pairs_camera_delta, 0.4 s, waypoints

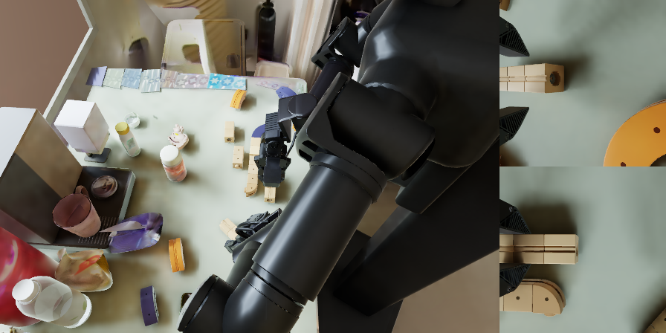R 68 41 1099, 0 54 84, -100 -7 5, 33. L -33 202 987, -33 20 92, -70 60 -38, 61. Camera 986, 0 -53 -85

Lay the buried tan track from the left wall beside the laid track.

R: position x=+0 y=+4 z=+6 rotation rx=+0.0 ry=+0.1 rz=+0.0 grip=-8 | L: position x=-6 y=-1 z=+18 rotation rx=+0.4 ry=+0.1 rz=+0.0 grip=-14
